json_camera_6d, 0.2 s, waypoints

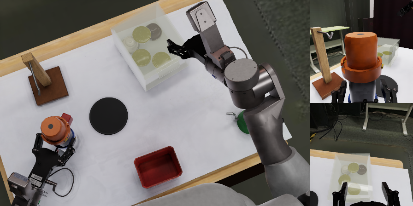R 72 -164 1043, -43 -48 76, 85 -51 15, 70. L -250 88 1114, 40 -88 24, 91 39 -10, 69. Camera 1214, 0 -26 -97
{"right": {"position": [0.072, -0.164, 1.043], "rotation": [-0.313, -0.713, -0.628, 0.848, -0.507, 0.153], "gripper": 0.070}, "left": {"position": [-0.250, 0.088, 1.114], "rotation": [0.003, -0.262, -0.965, 0.915, 0.391, -0.103], "gripper": 0.069}}

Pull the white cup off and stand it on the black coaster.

{"right": {"position": [0.072, -0.164, 1.043], "rotation": [-0.313, -0.713, -0.628, 0.848, -0.507, 0.153], "gripper": 0.070}, "left": {"position": [-0.248, 0.081, 1.115], "rotation": [0.005, -0.261, -0.965, 0.916, 0.389, -0.101], "gripper": 0.070}}
